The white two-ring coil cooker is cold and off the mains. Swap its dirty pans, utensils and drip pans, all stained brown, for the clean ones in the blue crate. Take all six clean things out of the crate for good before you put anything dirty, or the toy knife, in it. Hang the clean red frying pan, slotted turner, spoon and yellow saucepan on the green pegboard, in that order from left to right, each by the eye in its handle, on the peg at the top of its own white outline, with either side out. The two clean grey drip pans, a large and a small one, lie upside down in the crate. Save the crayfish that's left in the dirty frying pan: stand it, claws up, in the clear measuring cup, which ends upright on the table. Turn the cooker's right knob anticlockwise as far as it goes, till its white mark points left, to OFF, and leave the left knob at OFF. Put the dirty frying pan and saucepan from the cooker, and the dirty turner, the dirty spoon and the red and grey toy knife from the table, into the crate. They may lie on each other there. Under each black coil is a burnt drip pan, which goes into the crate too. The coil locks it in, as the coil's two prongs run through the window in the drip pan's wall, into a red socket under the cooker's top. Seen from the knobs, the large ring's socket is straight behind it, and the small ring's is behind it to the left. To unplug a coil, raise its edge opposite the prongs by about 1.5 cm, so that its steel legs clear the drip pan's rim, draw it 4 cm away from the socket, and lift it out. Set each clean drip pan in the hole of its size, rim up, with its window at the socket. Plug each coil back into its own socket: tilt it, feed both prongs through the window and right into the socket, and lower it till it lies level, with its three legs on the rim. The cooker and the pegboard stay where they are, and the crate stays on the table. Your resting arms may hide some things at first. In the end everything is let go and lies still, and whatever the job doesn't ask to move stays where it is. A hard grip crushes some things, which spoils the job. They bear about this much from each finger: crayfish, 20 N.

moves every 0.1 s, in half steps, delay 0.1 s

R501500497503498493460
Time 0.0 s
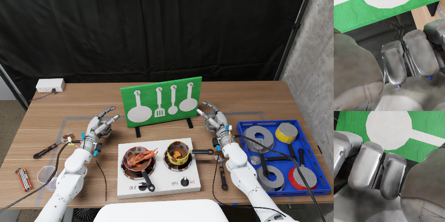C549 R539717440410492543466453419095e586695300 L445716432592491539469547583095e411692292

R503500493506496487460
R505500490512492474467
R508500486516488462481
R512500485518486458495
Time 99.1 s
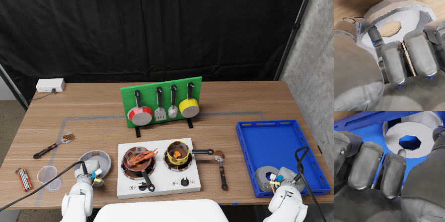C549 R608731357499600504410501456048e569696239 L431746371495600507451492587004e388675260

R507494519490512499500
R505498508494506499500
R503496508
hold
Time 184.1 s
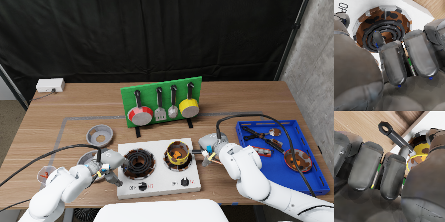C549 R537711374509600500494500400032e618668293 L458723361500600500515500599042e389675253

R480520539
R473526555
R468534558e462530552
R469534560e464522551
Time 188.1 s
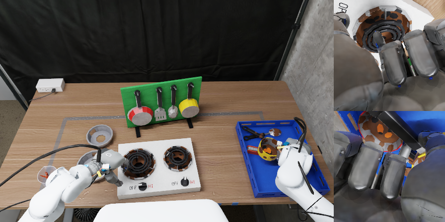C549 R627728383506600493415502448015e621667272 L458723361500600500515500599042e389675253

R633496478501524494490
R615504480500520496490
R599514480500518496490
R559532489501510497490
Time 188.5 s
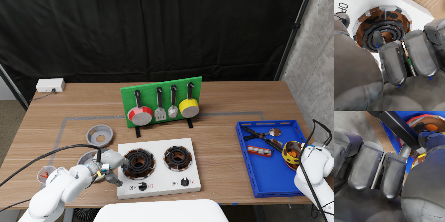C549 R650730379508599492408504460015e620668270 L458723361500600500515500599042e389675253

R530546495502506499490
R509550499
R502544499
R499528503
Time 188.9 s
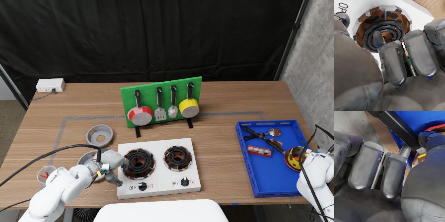C549 R653739377509599492407505463015e618672269 L458723361500600500515500599042e389675253

R499514503
R500504504
R502500503
R502498503
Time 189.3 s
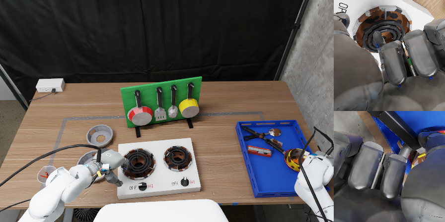C549 R653741377508599492407505463015e617673269 L458723361500600500515500599042e389675253

R502498503
R502498503
R500498504
R499498503
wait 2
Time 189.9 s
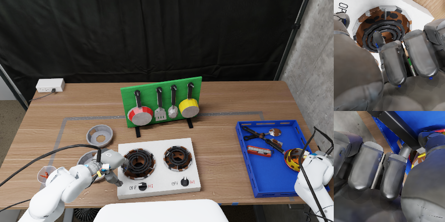C549 R653741378508599492407505463015e617673269 L458723361500600500515500599042e389675253

R500498500500500500514
R500498500500500500514
R500498500500500500509
hold
hold
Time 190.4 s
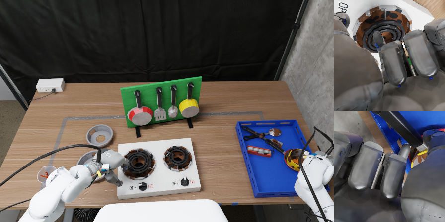C549 R653741378509599492407505463025e617673269 L458723361500600500515500599042e389675253

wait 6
R500490500
R500478500
R498452501
R494436499499498498500
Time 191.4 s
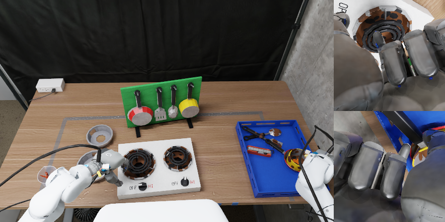C549 R653737377508599491407504463025e618671269 L458723361500600500515500599042e389675253

R471438492499492498524
R445452480499488498524
R410478462496482500511
R389494454496476500500
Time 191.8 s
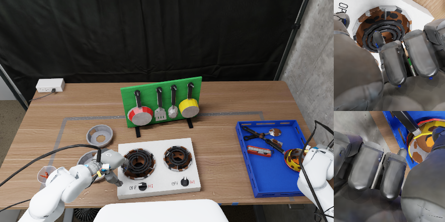C549 R643726374510599491410505456047e621665265 L458723361500600500515500599042e389675253

R377502447495472503500
R377504443493474504500
R377502443495474503500
R374502447495470503500e495496463
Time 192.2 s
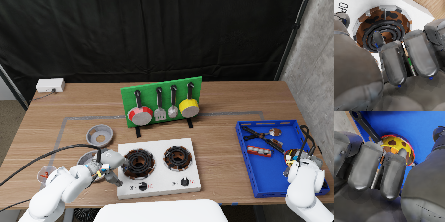C549 R619725365510599491420503440047e621662257 L458723361500600500515500599042e389675253

R372506446493468504500e493498467
R370506447493468504500
R369504450494466506500
R369504450493466507500
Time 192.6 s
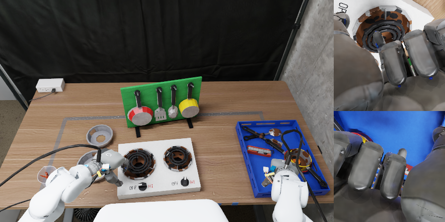C549 R594724356510599490436499423047e621661252 L458723361500600500515500599042e389675253

R371500453495466508500
R371500456495464508500e497508499
R370500459495462508500e495514508
R369500464497464511500
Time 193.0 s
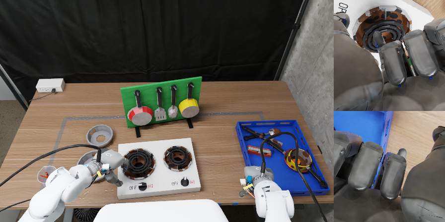C549 R568724347509599490457495410047e621660254 L458723361500600500515500599042e389675253

R368496481499464513500
R366494494499462513500
R373492512500464512500
R377492523502466511500
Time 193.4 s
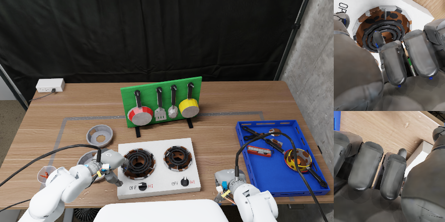C549 R543723345503599490481490402047e620667263 L458723361500600500515500599042e389675253

R408492527504476510500
R437492523503486508500
R470496512500494504500
R489498505
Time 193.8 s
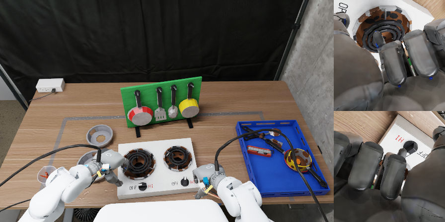C549 R529722348499600491493491401047e616675270 L458723361500600500515500599042e389675253

hold
hold
hold
R493506511
R488510519
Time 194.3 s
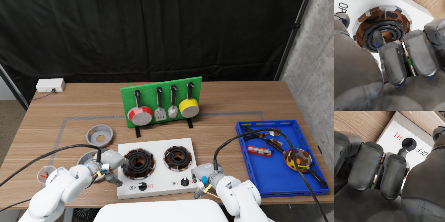C549 R529722349499600491494491401047e614677272 L458723361500600500515500599042e389675253

R478520537500496500500
R469528552
R467532561502496499500
R466532559
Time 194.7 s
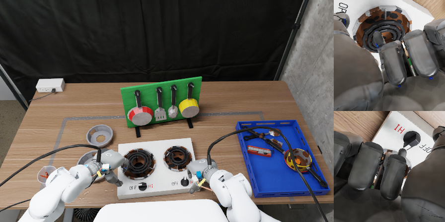C549 R524728357500600491496491401047e610683277 L458723361500600500515500599042e389675253

R477536543
R484540527501498502500e489508516
R491540508e499500506
R500536500
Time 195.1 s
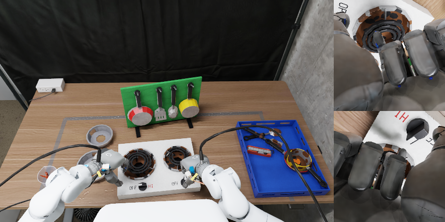C549 R520735364499600491497491400047e606686281 L458723361500600500515500599042e389675253

R501524497
R500516493
R498506497499500498460
R499504498500500500460
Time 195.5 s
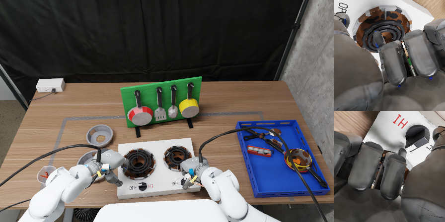C549 R521738363500600491497491400031e606686280 L458723361500600500515500599042e389675253

R497502499500500500471
R499502498500500500471
R499502498500500500471
hold
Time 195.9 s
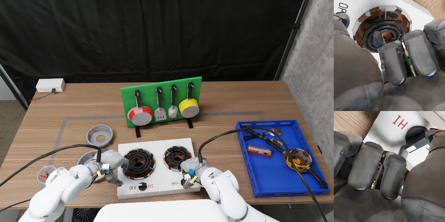C549 R521738363500600491497492400031e607686281 L458723361500600500515500599042e389675253

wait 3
R497502499499490498490
R497502499500480496490
R500502500501464490490
R500500500501454487490
R500500500504444483490
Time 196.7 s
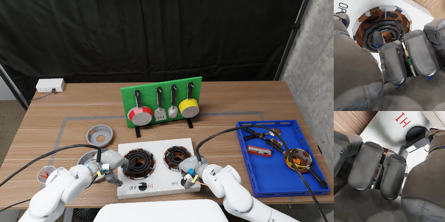C549 R521738364508599493519491402031e611680285 L458723361500600500515500599042e389675253

R500500500505438482490
R500500500507438484490
R500502500508438486490
R500502500510438486490
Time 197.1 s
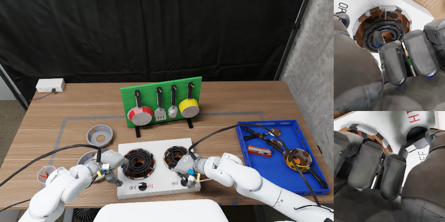C549 R521738364520598505559492420031e615671294 L458723361500600500515500599042e389675253

R500500500510436486490
R500500500513438487490
R500500500514438489490
R500502500514438491490
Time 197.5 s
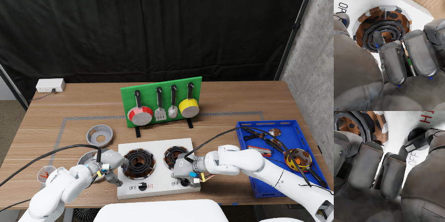C549 R520738364522595524588492453031e615667303 L458723361500600500515500599043e389675253

R500500500515440493490
R500500500516440495490
R500500500516438495490
R500500500511450498490
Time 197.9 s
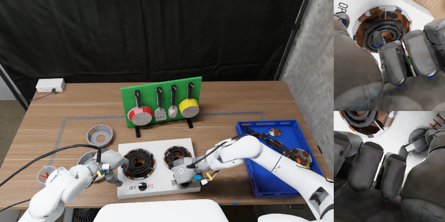C549 R520738364510590543600492495031e613665310 L458723361500600500515500599043e389675253

R500500500509464499490
R500500500507472500490
R502500499507476500490
R502502499504482500490e507474515
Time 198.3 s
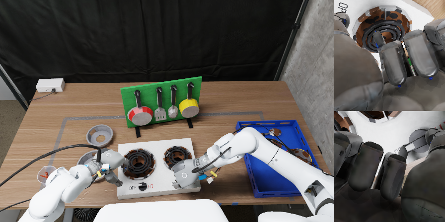C549 R520738364499587549598492517031e612664314 L458723361500600500515500599043e389675253

R502502499504486500490e507472515
R500500500500500500490
R500500500500500500490
hold
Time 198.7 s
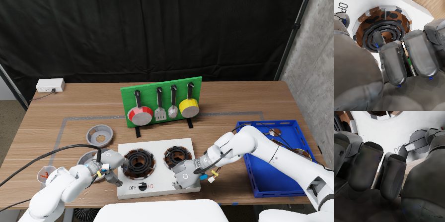C549 R520738364496586550597492521031e612661315 L458723361500600500515500599043e389675253

hold
hold
hold
R500500500500500500519
R500500500500500500519
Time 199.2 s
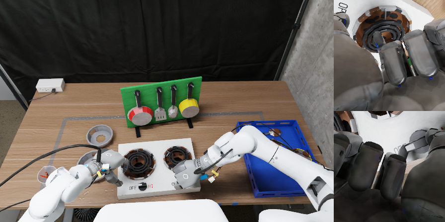C549 R520738364496586550597492522031e612661315 L458723361500600500515500599043e389675253

R500500500500500500516
hold
hold
hold
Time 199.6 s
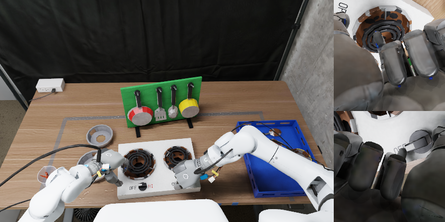C549 R520738364496586550597492522045e612661315 L458723361500600500515500599043e389675254

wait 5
L507502507
L511506514
L524514530
L532522544
L540524548500502500500
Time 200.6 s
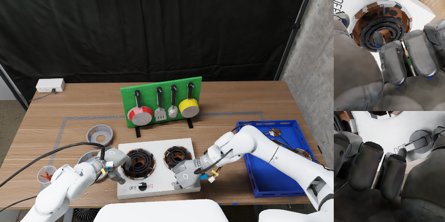C549 R520738364496586550597492522045e612661315 L462726366500600500515500599043e391678259

L541526550
L532528536
L522528524
L512524511
